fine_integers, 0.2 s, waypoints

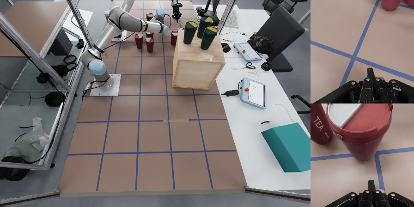R 526 396 55, 5 51 -86, 100 -10 0, 0. L 741 521 72, 21 -54 -81, -93 -36 0, 0. Camera 422 -1121 993, 2 48 -87, 100 -2 1
52646,39583,5470,-20225,-18307,-5529,44,74088,52139,7230,22311,-15278,7134,10

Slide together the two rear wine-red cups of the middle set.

52413,42836,3119,-20112,-18564,-5324,7,69812,63019,5295,21354,-15773,7415,4
